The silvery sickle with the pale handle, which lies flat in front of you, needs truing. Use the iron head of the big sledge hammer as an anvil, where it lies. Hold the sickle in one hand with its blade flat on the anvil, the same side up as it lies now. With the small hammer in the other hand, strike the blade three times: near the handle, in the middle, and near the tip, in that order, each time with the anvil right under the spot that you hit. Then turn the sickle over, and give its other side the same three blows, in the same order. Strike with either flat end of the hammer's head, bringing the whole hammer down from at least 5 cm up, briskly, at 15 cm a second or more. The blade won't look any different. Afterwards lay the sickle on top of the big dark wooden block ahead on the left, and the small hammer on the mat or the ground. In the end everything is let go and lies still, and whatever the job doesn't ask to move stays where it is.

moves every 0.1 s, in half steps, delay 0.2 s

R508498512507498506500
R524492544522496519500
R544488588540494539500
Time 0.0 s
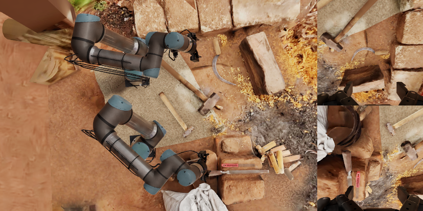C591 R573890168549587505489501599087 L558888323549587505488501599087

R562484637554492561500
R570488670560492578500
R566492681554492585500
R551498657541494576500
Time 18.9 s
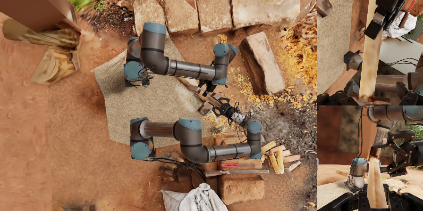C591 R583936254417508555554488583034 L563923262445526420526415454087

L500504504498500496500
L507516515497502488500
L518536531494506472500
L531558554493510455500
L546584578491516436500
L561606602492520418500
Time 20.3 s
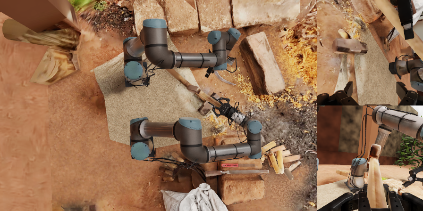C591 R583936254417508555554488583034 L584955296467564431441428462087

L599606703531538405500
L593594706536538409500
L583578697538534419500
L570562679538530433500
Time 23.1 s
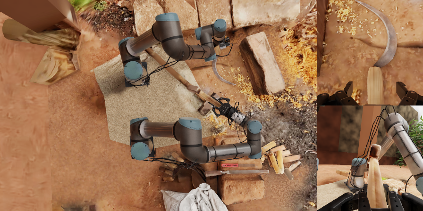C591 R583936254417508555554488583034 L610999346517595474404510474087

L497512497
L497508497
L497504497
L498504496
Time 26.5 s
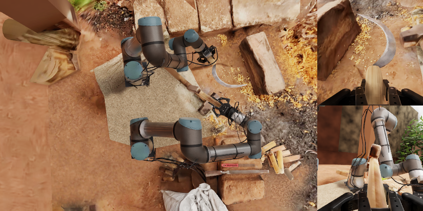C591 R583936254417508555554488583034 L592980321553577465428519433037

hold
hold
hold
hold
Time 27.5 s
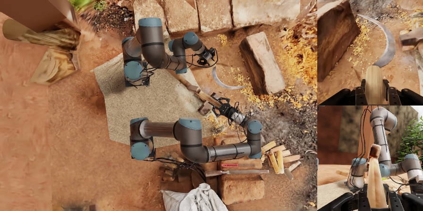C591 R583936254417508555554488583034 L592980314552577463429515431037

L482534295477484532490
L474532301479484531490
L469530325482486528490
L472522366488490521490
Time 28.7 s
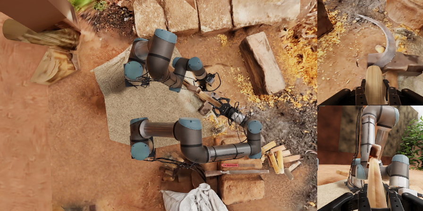C591 R583936254417508555554488583034 L588987274539581456437489423037

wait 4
L499516498
L497548497502502499490
L494564496
L494558496
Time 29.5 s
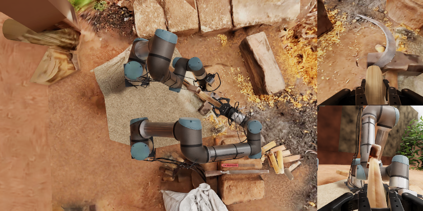C591 R583936254417508555554488583034 L588988274539581456437489423037

L495542498
L497524497
L497512499
L497506499
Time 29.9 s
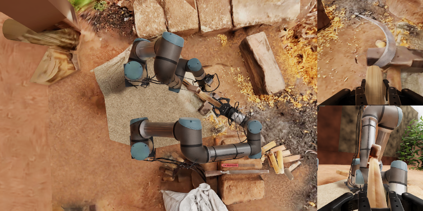C591 R583936254417508555554488583034 L588994274539581456436490424037

hold
hold
hold
hold
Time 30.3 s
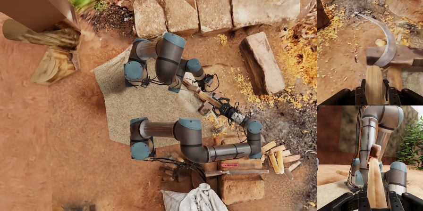C591 R583936254417508555554488583034 L588995274539581457436490424037

hold
hold
hold
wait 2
R498494505501506502490
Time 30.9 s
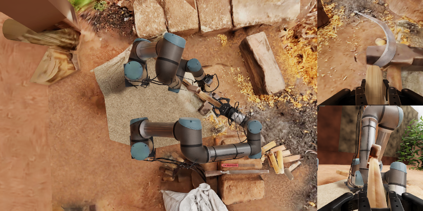C591 R583936254417508555554488583034 L587995274539582457436490424037

R496480520501518508490
R491460539501538517490
R491440559503560525490
R497430572501580532490
R504432573498594538490
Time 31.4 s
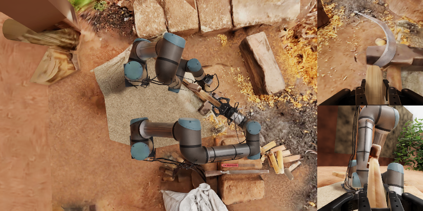C591 R582933257422504563562490578034 L587995274539581457436490424037

R514444566494598540490
R519462551491596539490
R522480534492586535490
R518492520493566527490
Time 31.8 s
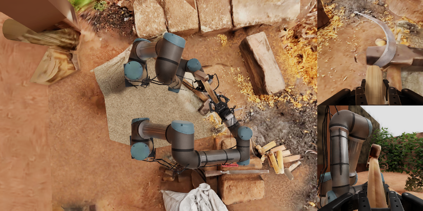C591 R582925266452494587588503548034 L587995274539581457436490424037

R513498509495544518490
R506502504496526511490
R503500501498512505490
R500500500499506503490
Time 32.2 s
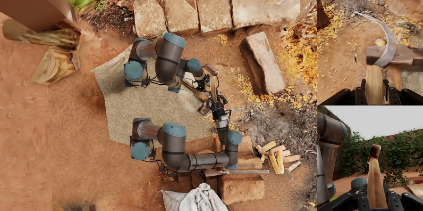C591 R584924268477493597596514524034 L587995274539581457436490424037

hold
hold
hold
hold
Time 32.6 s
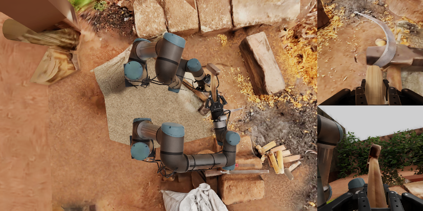C591 R584924268480493598597516521034 L587995274539581457436490424037

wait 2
R503498501499502498490
R509494505499508498490
R519490507498520496490
R528486509496532495490
R536486508491546495490
R544492500484556494490
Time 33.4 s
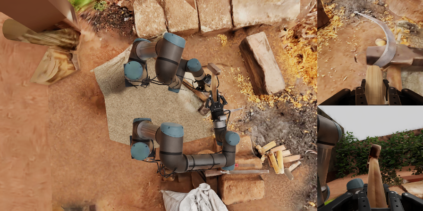C591 R586923269484494599598514516034 L587995274539581457436490424037

R546502490477564493490
R547518477468570493490
R539536460457572493490
R527556439447572493490
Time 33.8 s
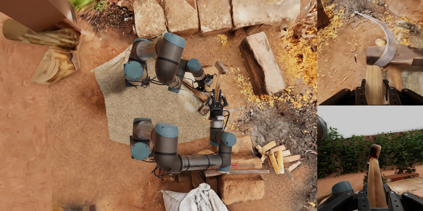C591 R591922269508500600599512492034 L587995274539581457436490424037

R510576421437570496490
R489590404429564499490
R466602390424556502490
R446606382421546505490
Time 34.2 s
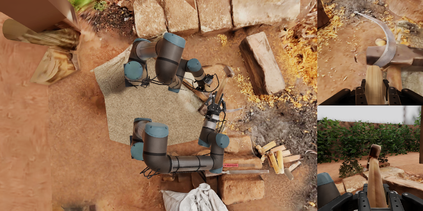C591 R594928262538521590592504460034 L587995274539581457436490424037

R429604378423536509490
R420598382426528511490
R418586392435520512490
R426570410446514511490
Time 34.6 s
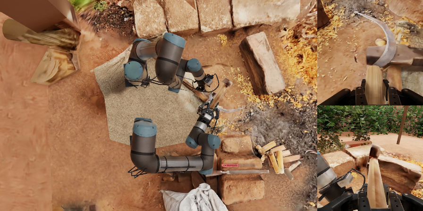C591 R588941248553548570582490444034 L587995274539581457436490424037

R441550432460508509490
R461532456474506505490
R477518473484502503490
R487510486492502501490
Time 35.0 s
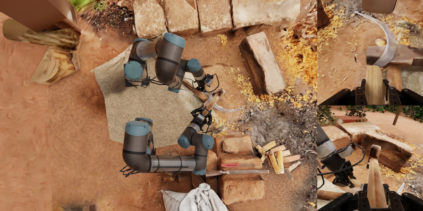C591 R580949238554564555580482443034 L587995274539581457436490424037

R495506494
R498502496
hold
hold
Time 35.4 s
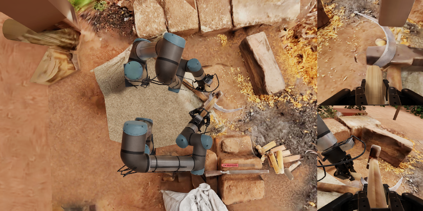C591 R578950237554566552580480443034 L587995274539581457436490424037

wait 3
R503524492
R503580472
R498648448503500501490
R482698431
R464710431506500499490
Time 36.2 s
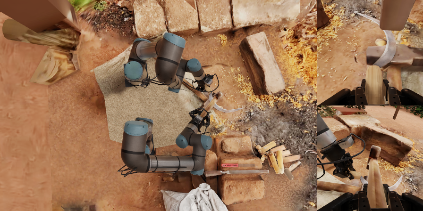C591 R579955234554566552579480443034 L587995274539581457436490424037

R457678445506500499490
R464622464
R473574479
R481540491
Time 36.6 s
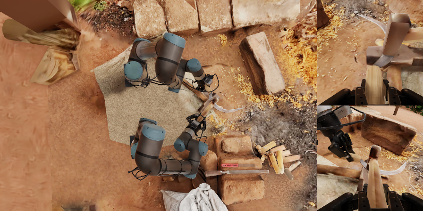C591 R576978226554565553579481442034 L587995274539581457436490424037

R488520497
R493510499
R496506500
R496504502
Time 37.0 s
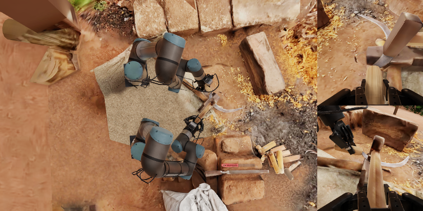C591 R574983225555564554579481442034 L587995274539581457436490424037

R496504502
R496504502
R500492504
R501480508
R501478508
R505468511
R504464514
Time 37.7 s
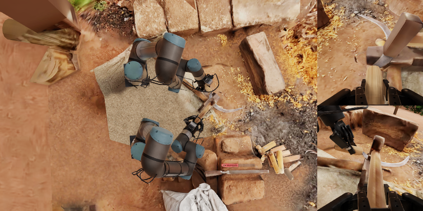C591 R574982225554564554579482442034 L587995274539581457436490424037

R504472509
R502472510
R502476510
R502476510
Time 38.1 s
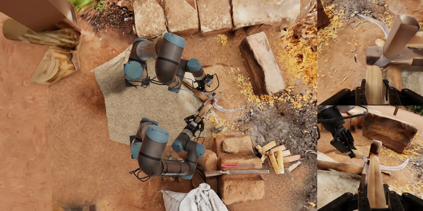C591 R574978227554564554579482442034 L587995274539581457436490424037

R502478510
R502476510499502498490
R502476510
R502470510499504498490
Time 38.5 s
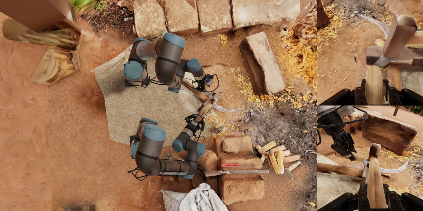C591 R575975228554564554579482442033 L587995274539581457436490424037

R503464512
R503444521500510500490 L506482524500516500490
R504424529500512500490 L510466546499532498490
R504406538497516499490 L514450566499548498490
